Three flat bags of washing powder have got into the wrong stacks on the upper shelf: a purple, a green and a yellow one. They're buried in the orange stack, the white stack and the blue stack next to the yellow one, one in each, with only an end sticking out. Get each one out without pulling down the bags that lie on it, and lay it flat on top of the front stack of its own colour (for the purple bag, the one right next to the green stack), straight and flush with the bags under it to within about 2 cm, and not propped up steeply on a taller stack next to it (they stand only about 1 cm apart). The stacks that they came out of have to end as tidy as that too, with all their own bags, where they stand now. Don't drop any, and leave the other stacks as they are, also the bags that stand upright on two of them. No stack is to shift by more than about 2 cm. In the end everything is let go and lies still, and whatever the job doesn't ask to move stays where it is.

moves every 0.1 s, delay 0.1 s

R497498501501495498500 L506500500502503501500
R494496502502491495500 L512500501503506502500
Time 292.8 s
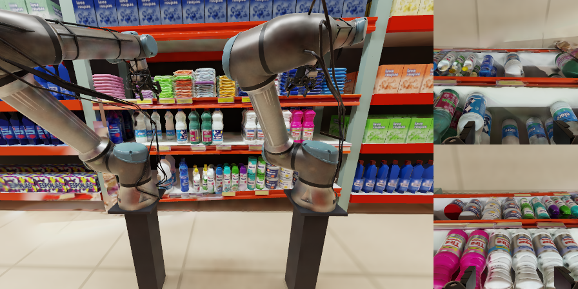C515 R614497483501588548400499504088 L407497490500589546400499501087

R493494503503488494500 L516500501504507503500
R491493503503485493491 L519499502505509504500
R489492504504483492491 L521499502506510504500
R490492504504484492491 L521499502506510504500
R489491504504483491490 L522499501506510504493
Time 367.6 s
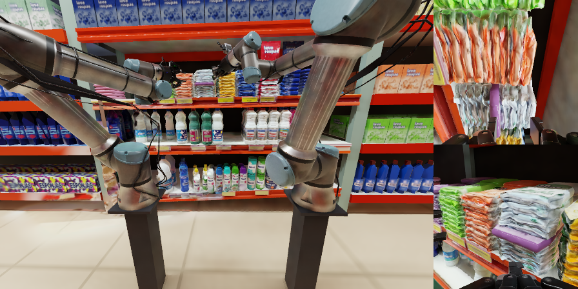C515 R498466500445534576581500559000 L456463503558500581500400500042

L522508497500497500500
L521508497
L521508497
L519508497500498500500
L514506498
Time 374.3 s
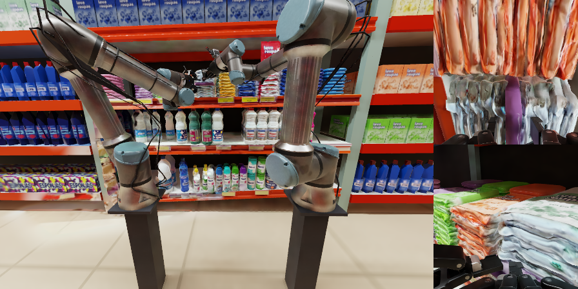C515 R481464522440535572577500564000 L475470522547501589500400501042

R500500505 L500498504
R500500505 L500498504
R500500505 L500499504
R500501505 L499499504
R500501505 L499499504
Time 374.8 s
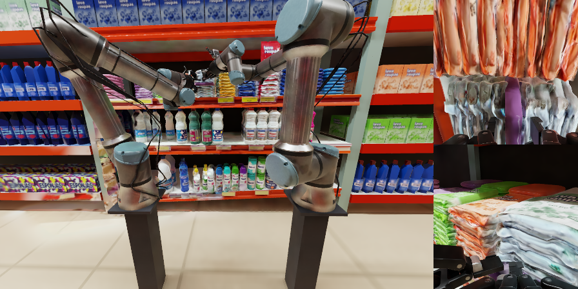C515 R481464523440535572577500564000 L475470523547501589500400501042

R500501505 L499498503
R500500505 L500498503
R500500505 L500498503
R500500504 L500498502501499500460
R500500503 L500498502501499500460
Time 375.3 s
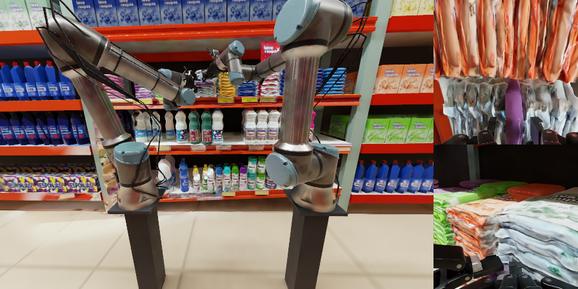C515 R481465524440535572577500564000 L476470524547501589500400501042

R500500502 L499498501501499500460
hold
L500499500500500500465
L500499500500500500479
L500499500500500500484
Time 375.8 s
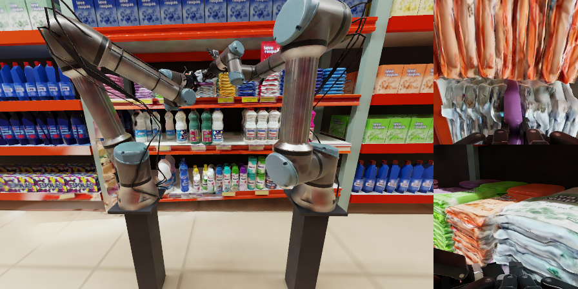C515 R481465525440535572577500564000 L475470525546500589500400500015

L500499500500500500485
L500500500500500500485
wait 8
L500500494
L499499488
L499499482
L499499478
L500499476
L500499475
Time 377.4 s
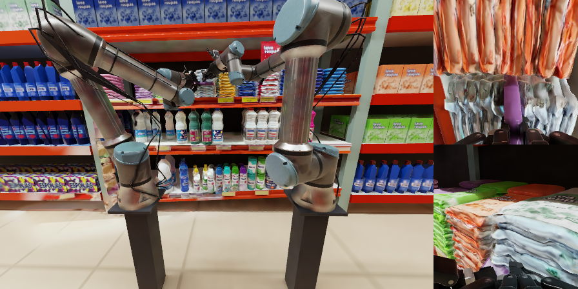C515 R481465525440534572577500564000 L475470521546500589500400500015

L500500479
L500500479
L499500479
L499500478
L500500477
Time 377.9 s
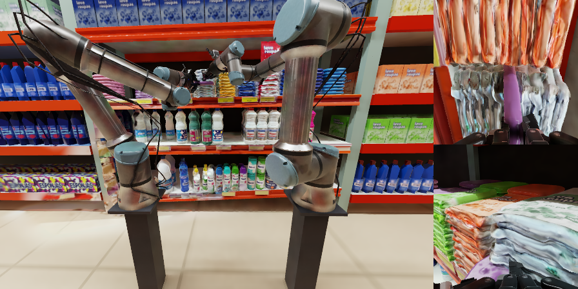C515 R481465525440534572577500564000 L475470515546500589500400500015

L500500476
L500500475
L500501479
L500501479
L501501479
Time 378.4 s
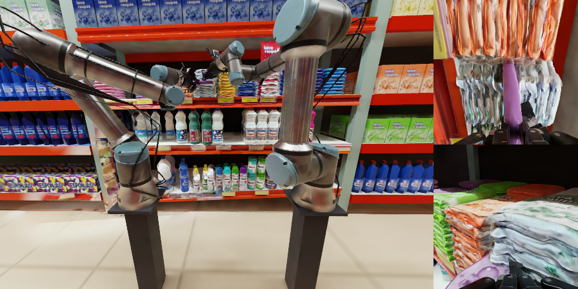C515 R481465525440535572577500564000 L475469507546500589500400500015

L501501478
L501501477
L501501476
L501501476
L501501480
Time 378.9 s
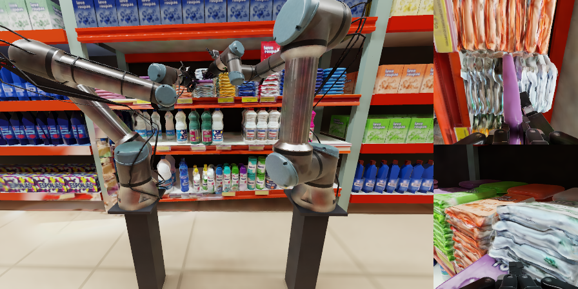C515 R481465525440535572577500564000 L475469501546500589500400500015

L503501480500499500490
L504501480500498500490
L505501479
L506501477500497500490
L506501477500497500490
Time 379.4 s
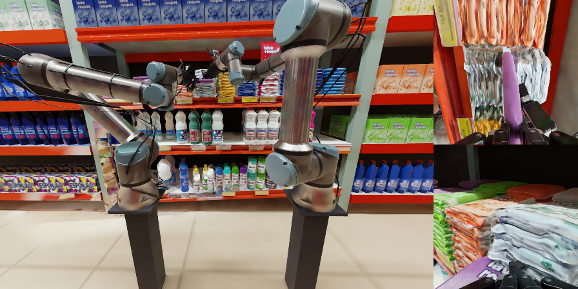C515 R481465525440535572577500564000 L476469494545500589500400500015

L506501476500497500490
L505501480
L506501480500497501490
L506501480500497501490
L507501479500496501490
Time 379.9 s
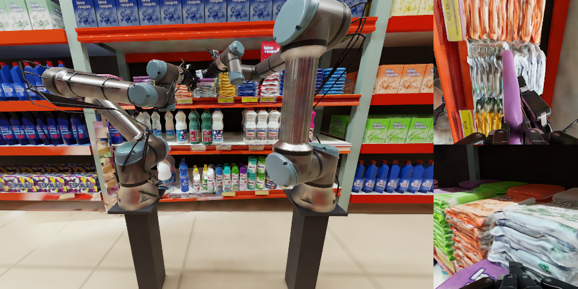C515 R481465525440535572577500564000 L478469488542500591499400500015

L508501478500496501490
L508501477500496500490
L508500477500496500490
L507500481500496500490
R502495497 L505498485
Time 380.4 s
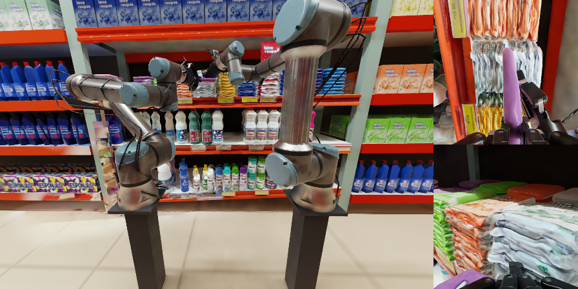C515 R481465525440535572577500564000 L480469481538500592500400500016

R504491494 L503497490
R506487490 L502495492
R508482488 L501494494
R509481486 L501493495
R508482488 L500493496
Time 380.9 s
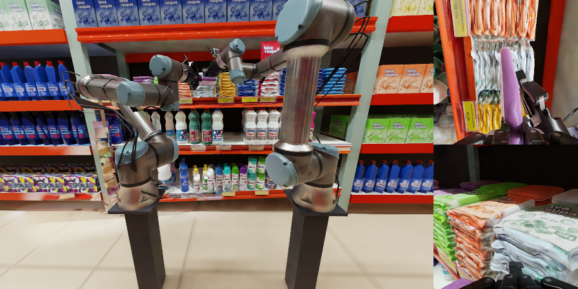C515 R482463523440535572577500564000 L481469478536500593500400500015

R510484488 L500492498
R513485488 L500491498
R516486488 L500489499
R518487488 L500488499
R518488488 L500488500
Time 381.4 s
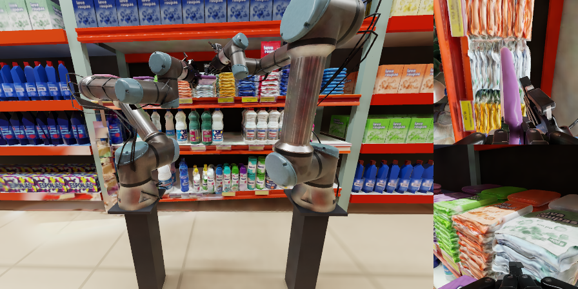C515 R485458519440535572577500564000 L481466477536500593500400500015

R519488488 L500487500
R517489488 L500488500
R518489488 L500488500
R518489488 L500488500
R518489488 L500488500
